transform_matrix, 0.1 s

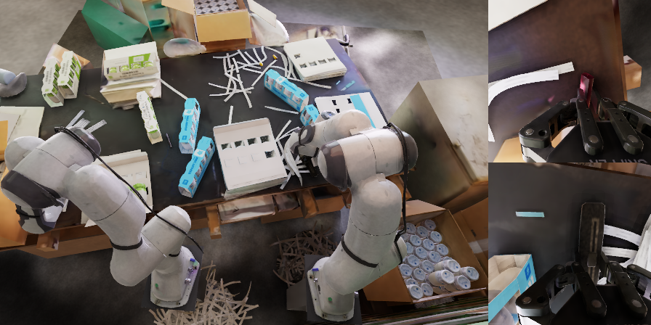R 505 -241 19, -1 0 -100, -38 93 0, 30. L 159 872 19, 2 24 -97, -99 11 0, 16. Camera -172 43 1151, 50 2 -87, 7 -100 2
right matrix: -0.926 -0.379 -0.006 0.505 -0.379 0.926 -0.001 -0.241 0.006 0.001 -1.000 0.019; gripper: 0.030
left matrix: -0.105 -0.994 0.023 0.159 -0.965 0.108 0.238 0.872 -0.240 0.003 -0.971 0.019; gripper: 0.016

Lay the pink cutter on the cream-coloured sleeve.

right matrix: -0.926 -0.378 -0.007 0.504 -0.378 0.926 -0.002 -0.241 0.007 0.001 -1.000 0.041; gripper: 0.000
left matrix: -0.105 -0.994 0.023 0.159 -0.965 0.108 0.239 0.865 -0.240 0.003 -0.971 0.045; gripper: 0.000
